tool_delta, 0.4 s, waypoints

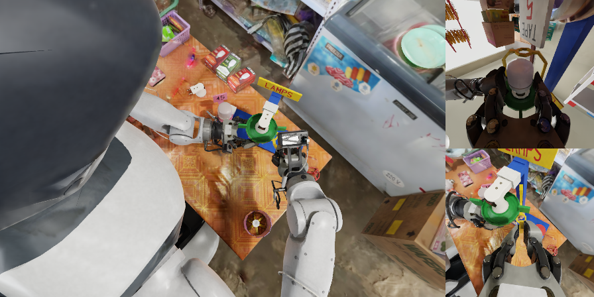R 180 673 211, -10 50 86, 99 0 11, 9. L 116 737 265, 100 1 -8, 8 0 100, 52. Camera 925, 1 96 28, 100 -1 0

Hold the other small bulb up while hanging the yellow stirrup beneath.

R500500500500500500491 L487501500500500500460
